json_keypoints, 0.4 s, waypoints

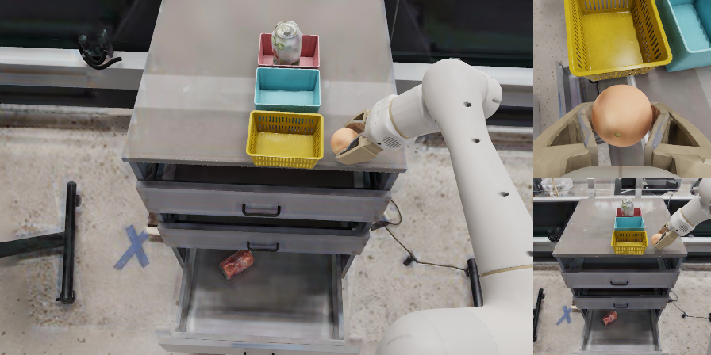R 653 -170 907, 19 55 -81, 97 -23 7, 52. Camera 144 -20 1627, 51 1 -86, 2 -100 0
{"arm": {"points": [630.1, -236.8, 1004.4, 617.6, -162.3, 904.5, 687.9, -178.7, 909.6]}}

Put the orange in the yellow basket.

{"arm": {"points": [626.7, -248.7, 1023.5, 634.9, -178.6, 925.1, 665.8, -185.9, 927.7]}}
